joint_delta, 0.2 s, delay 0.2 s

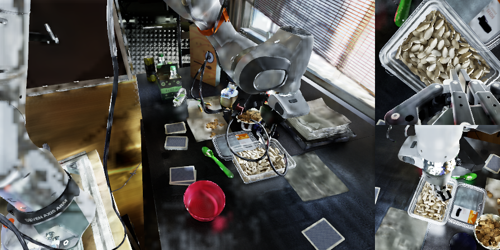R joints 0 28 -13 -114 8 141 46, 599 -133 108, 0 0 -100, 89 45 0, 8. Camera 164 -395 579, 38 66 -65, 85 -53 -3

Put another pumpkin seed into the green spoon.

R550436487395493542596501
